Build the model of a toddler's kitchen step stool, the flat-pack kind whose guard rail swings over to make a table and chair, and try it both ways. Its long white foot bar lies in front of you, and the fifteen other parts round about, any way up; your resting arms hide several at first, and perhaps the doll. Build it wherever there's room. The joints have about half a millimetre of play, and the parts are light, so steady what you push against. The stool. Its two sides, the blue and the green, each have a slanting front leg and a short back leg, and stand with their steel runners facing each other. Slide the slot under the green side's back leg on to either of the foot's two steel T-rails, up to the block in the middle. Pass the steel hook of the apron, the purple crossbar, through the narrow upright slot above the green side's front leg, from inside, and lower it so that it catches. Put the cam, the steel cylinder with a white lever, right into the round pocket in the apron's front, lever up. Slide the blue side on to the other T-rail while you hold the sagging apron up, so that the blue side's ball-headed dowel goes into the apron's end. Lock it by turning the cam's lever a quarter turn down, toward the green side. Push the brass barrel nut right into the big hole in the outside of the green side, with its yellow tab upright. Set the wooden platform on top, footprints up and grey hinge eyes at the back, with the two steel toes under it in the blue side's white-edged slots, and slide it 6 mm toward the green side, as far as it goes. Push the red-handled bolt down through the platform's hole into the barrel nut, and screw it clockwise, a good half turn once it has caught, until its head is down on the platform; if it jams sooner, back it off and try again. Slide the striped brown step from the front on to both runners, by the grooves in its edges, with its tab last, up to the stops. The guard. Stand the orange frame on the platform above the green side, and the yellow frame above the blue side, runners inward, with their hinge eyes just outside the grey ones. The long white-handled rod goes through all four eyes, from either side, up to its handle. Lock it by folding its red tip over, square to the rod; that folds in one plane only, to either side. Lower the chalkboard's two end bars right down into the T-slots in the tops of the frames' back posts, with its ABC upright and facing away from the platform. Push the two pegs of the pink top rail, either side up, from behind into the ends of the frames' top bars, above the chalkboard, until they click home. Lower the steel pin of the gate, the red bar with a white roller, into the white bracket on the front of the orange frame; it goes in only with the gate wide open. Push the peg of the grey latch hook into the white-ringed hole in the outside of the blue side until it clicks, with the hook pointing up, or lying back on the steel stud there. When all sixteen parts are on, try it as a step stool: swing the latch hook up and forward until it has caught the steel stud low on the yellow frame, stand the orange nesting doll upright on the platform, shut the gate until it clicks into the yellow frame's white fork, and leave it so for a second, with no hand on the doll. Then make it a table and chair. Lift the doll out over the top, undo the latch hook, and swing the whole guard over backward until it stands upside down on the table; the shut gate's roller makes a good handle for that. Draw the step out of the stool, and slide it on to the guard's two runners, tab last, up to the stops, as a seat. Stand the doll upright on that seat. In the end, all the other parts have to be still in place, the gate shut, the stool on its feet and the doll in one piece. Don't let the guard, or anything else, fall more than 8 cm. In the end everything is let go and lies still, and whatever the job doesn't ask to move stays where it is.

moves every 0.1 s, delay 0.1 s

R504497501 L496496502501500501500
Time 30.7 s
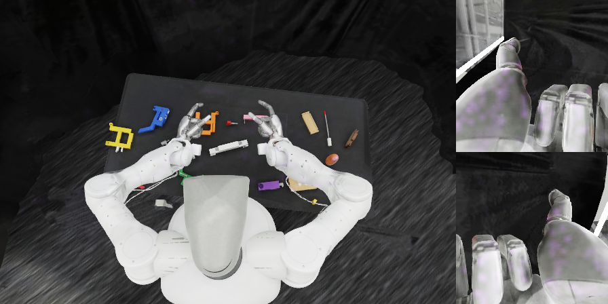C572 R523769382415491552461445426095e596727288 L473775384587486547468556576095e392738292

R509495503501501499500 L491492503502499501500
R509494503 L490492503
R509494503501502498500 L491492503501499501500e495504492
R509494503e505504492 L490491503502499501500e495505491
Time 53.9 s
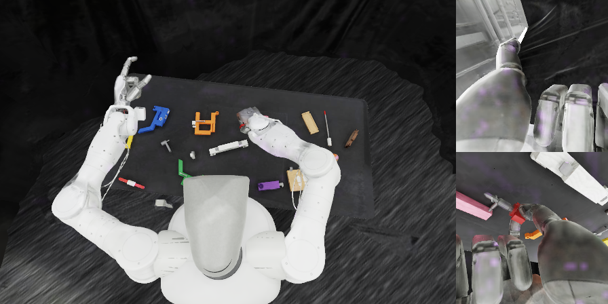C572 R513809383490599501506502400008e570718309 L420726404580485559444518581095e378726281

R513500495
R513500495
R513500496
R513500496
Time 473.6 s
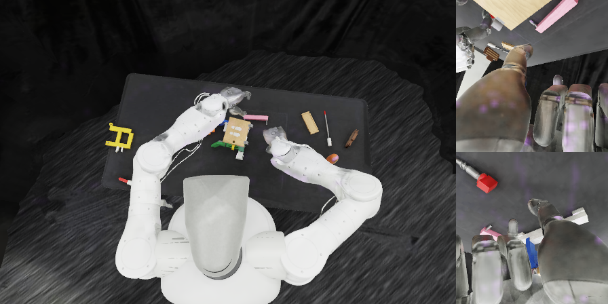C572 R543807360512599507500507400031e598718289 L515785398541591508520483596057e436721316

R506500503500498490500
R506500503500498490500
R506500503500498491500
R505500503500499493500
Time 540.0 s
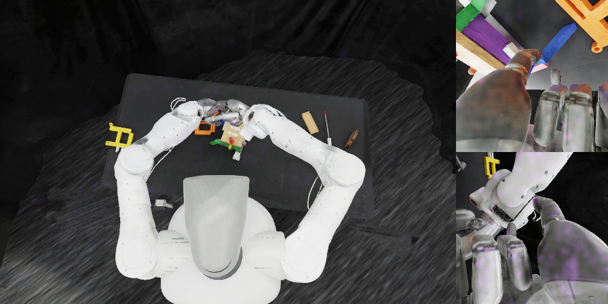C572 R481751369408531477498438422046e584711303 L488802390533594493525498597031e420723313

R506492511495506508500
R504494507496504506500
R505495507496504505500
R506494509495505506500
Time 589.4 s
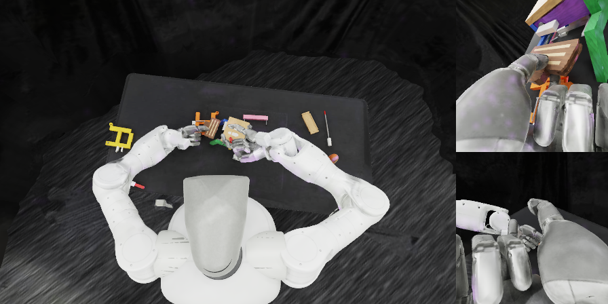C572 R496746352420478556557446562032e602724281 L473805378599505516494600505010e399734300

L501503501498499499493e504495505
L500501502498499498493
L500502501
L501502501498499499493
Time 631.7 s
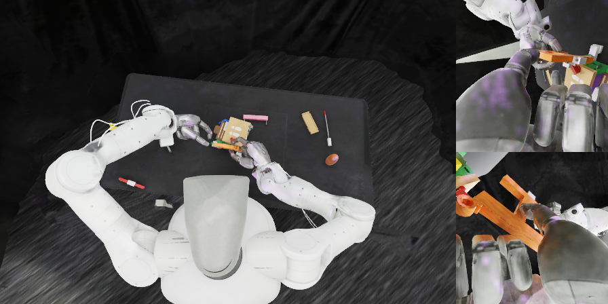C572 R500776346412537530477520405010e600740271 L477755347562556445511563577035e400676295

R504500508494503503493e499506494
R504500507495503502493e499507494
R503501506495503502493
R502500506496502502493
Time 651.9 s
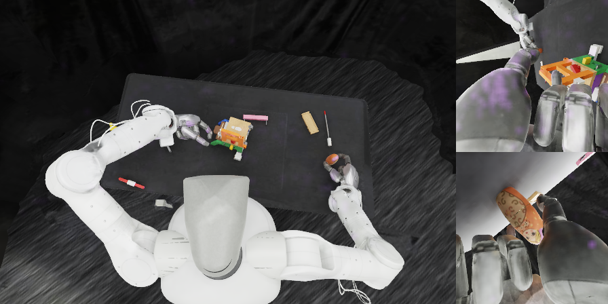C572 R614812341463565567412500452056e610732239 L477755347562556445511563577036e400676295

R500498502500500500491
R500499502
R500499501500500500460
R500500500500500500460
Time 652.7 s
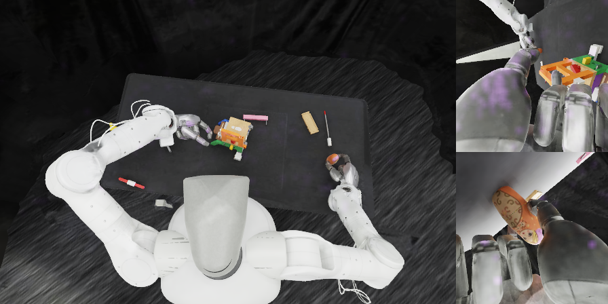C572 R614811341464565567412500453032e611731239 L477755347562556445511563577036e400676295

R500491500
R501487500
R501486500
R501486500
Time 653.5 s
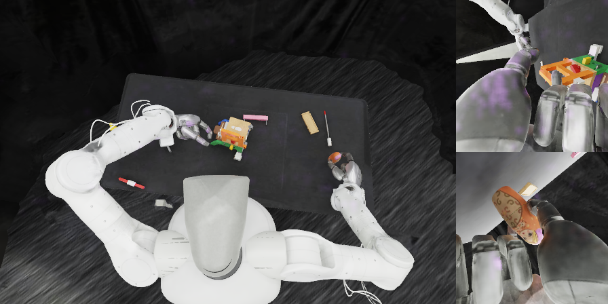C572 R614804341463565567412500452032e613723240 L477755347562556445511563577036e400676295

R500498500
hold
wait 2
R502500495
R504501489
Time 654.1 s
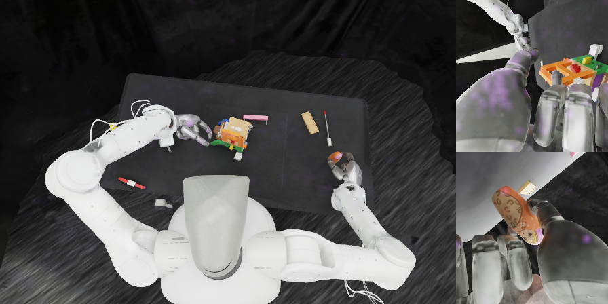C572 R614803341464565567412500452032e614722240 L477755347562556445511563577036e400676295

R504502486499500500490
R502501491
R502500492
R503501489
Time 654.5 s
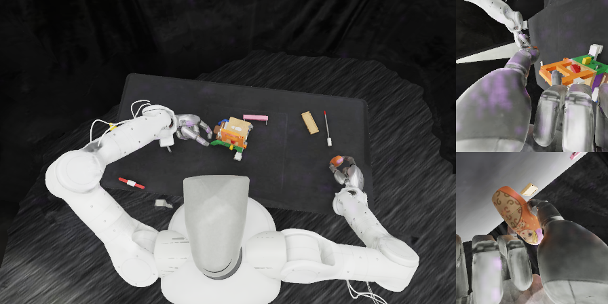C572 R615803336464565566412499453032e614718240 L477755347562556445511563577036e400676295

R504502487499500501490
R503501486
R503501486
R504502487
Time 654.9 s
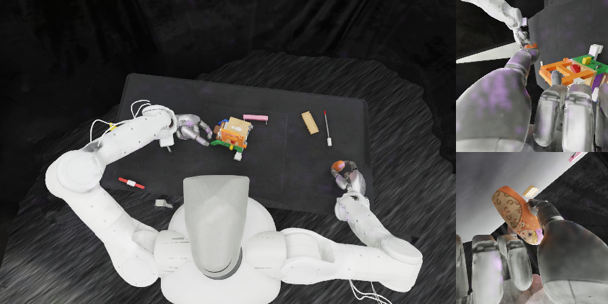C572 R617804331463565566412498453032e615715240 L477755347562556445511563577036e400676295

R503501489
R503501490499500501490
R502501492
R501502493
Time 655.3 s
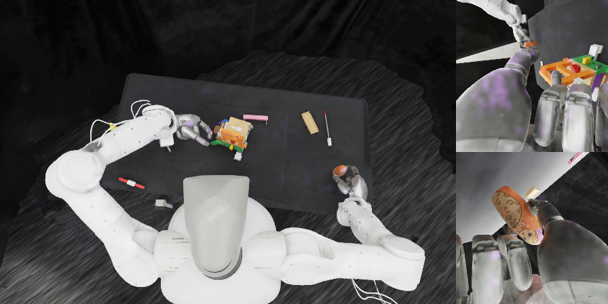C572 R618804326463566566412497453032e615712241 L477755347562556445511563577036e400676295

R502502493
R502503493e500503493
R502503494e499504491
R502503493
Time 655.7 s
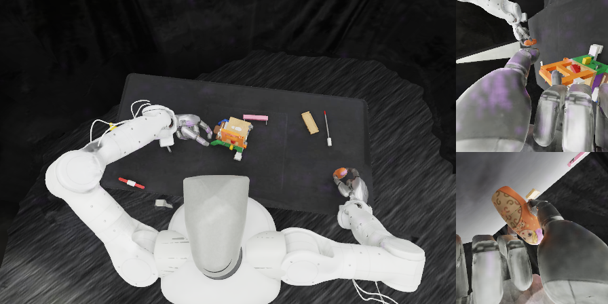C572 R619805323462566565412497453032e615712241 L477755347562556445511563577036e400676295

R501502495
R501502495
R501502495
R501502496e499505489
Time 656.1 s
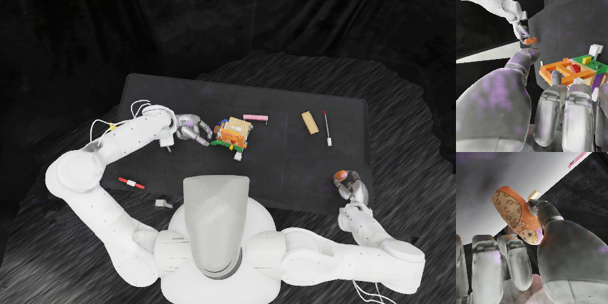C572 R619806321462566565412496453032e615712239 L477755347562556445511563577036e400676295

R501501497499500501490e498506486
R502502496
R501502497
R501502497
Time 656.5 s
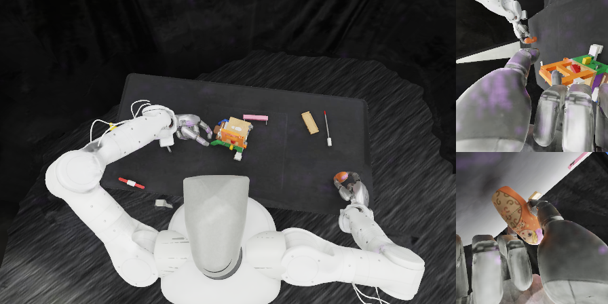C572 R619807320462566565412495453032e615714235 L477755347562556445511563577036e400676295

R500501497
R500502498e497508487
R500503499e496511484
R501503498
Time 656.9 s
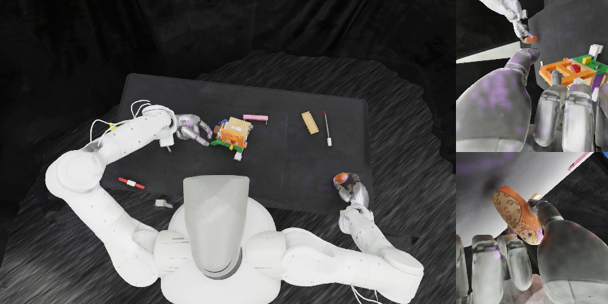C572 R619808319461566564412495452032e614715233 L477755347562556445511563577036e400676295

R501503499
R500504499
R500502500
Re498505493
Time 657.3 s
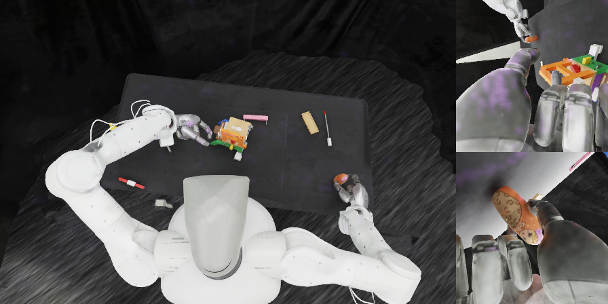C572 R620809318462566565412495453032e613718231 L477755347562556445511563577036e400676295

Re498504493
hold
hold
hold
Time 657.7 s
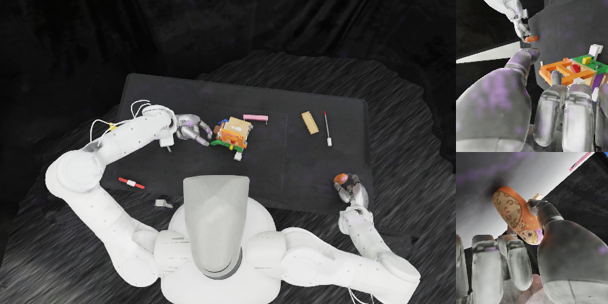C572 R620809318462566565412495453032e613719229 L477755347562556445511563577036e400676295

hold
hold
hold
hold
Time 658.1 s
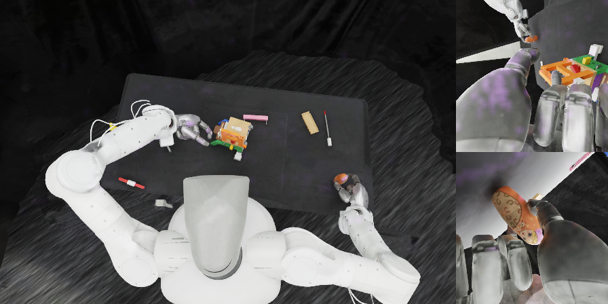C572 R620809318462566565412495453032e612719229 L477755347562556445511563577036e400676295

R500502500
R500503500502500500490
R500503500
hold
R500502501501500499490e496508493
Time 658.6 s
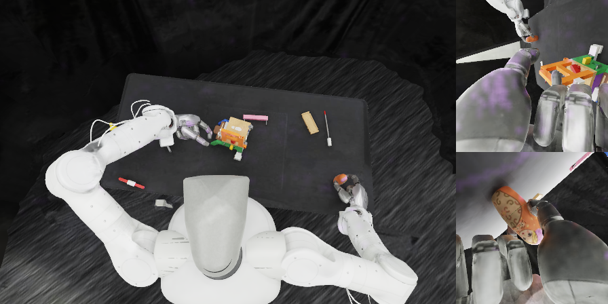C572 R620810318462565566412496453032e612721228 L477755347562556445511563577036e400676295

R500503501e495511492
R500503500
R500502500
R500502500
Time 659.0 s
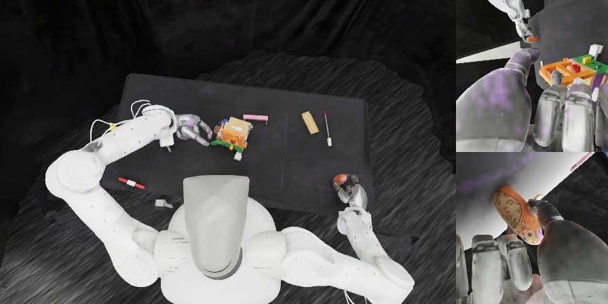C572 R620811318462565566412497453032e610724226 L477755347562556445511563577036e400676295

hold
hold
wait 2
R500501499500500500517
R500501500501500500517
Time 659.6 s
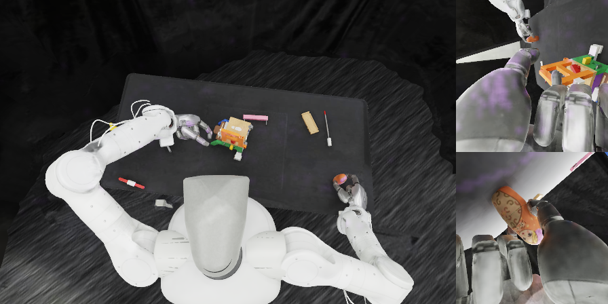C572 R620811319462564567412498453032e610725226 L477755347562556445511563577036e400676295

R500501500500500500515
hold
hold
hold
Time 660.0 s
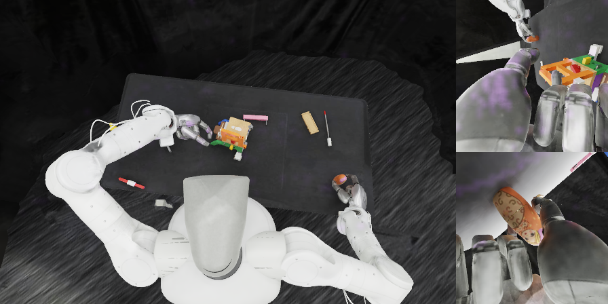C572 R620812318462564567412498453043e610725226 L477755347562556445511563577036e400676295

hold
R500501499500500500519
R500502498500500500519
R500502497500500500510
R500502498
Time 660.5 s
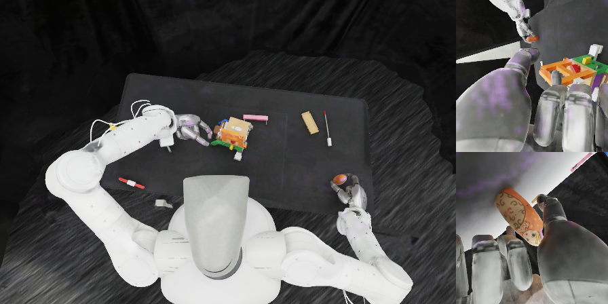C572 R620812318462564567412498453060e610725226 L477755347562556445511563577036e400676295

hold
Re498503496
Re498503496
hold
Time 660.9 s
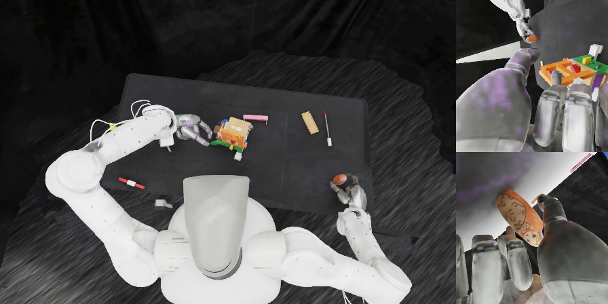C572 R620813318462564567412498453060e610726225 L477755347562556445511563577036e400676295

hold
hold
hold
R500496500
R500492500
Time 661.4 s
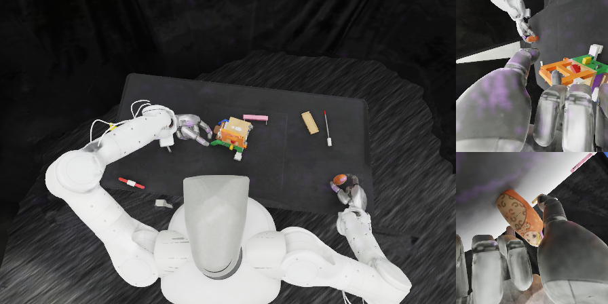C572 R620812318462564567412498453060e610726225 L477755347562556445511563577036e400676295

R500489500
R500487500
R500486501
R500489501
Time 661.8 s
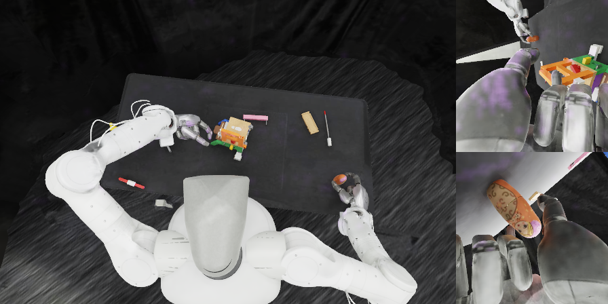C572 R620807318462564567412498453060e611721224 L477755347562556445511563577036e400676295

R500491504501499500500e499499496
R500490507502499500500e499501496
R499489509
R499489509502499500500
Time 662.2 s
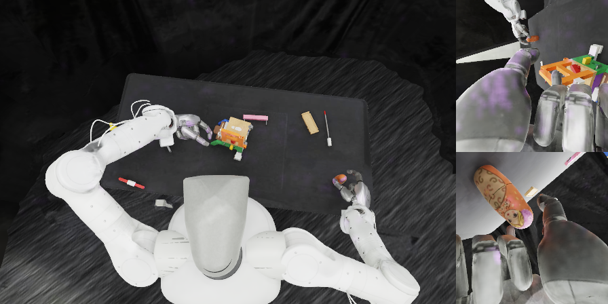C572 R620803320462563567412498452060e611719224 L477755347562556445511563577036e400676295

R500489509
R500493505
R499494506501499500500
R498493510502499500500
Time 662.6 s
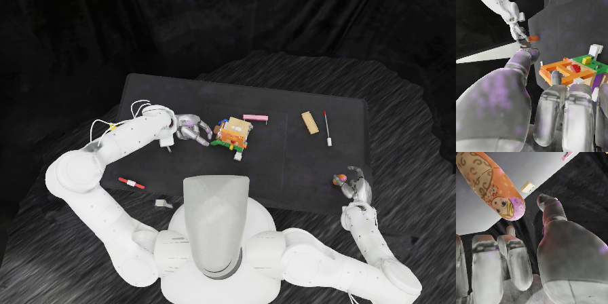C572 R620799323461562568413499451060e611718225 L477755347562556445511563577036e400676295

R498491512503499500500
R498491511503499500500
R498491511503498500500
R498492512503498499500
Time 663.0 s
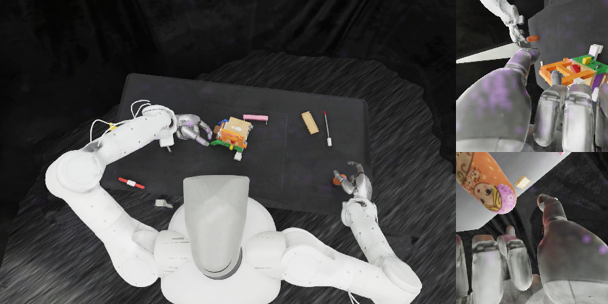C572 R619796327460560570414501449060e612718226 L477755347562556445511563577036e400676295

R498492512
R498492511502499500500
R497491510503499500500
R496491510503499499500
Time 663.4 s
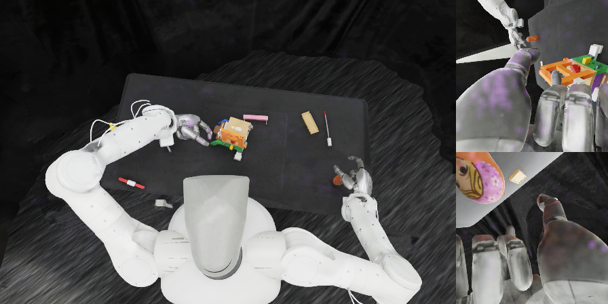C572 R618793332459557571415504448060e612718228 L477755347562556445511563577036e400676295

R496490511503499499500
R497490510502499499500
R497491510502498499500
R497491511503498499500e500504502
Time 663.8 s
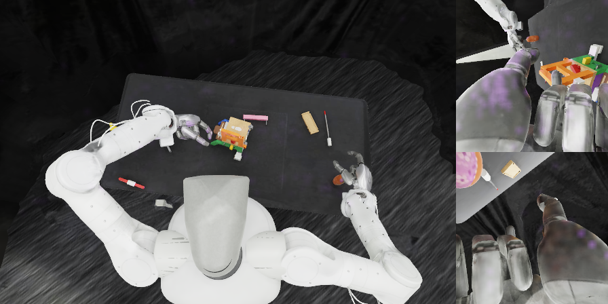C572 R617789336459555572416507447060e613718230 L477755347562556445511563577036e400676295

R496490511503499500500e499505501
R497491510503499500500
R498495506
R498494506502499499500
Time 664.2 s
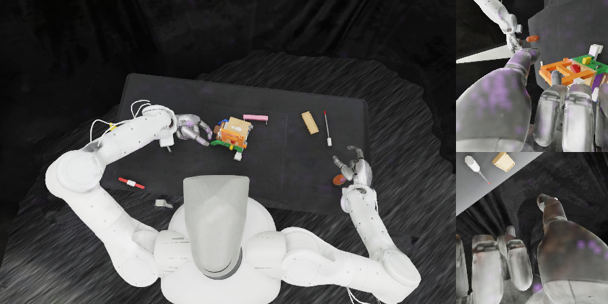C572 R616785341458553574417509446060e613720231 L477755347562556445511563577036e400676295

R497491508
R496489509503499499500
R496489509503499499500
R496489510503499499500
